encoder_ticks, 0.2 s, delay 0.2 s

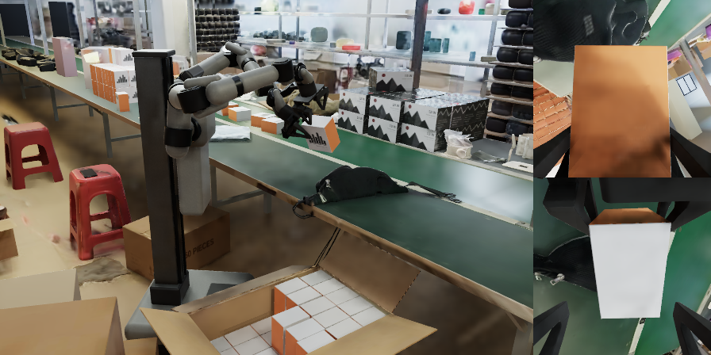R joints -87 64 -50 -104 12 -22 -77, 449 -106 747, 29 35 -89, 50 73 45, 83. L joints -118 40 -93 -119 -73 -18 -37, 441 -47 675, 84 -26 -47, 48 76 44, 62. Camera 455 -1688 1092, -10 93 -34, 99 11 0
1060,2774,1475,869,2182,1803,1173,83,700,2507,988,699,1214,1844,1629,62

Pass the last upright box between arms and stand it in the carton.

1058,2767,1480,875,2183,1801,1168,84,700,2506,988,700,1212,1845,1629,21
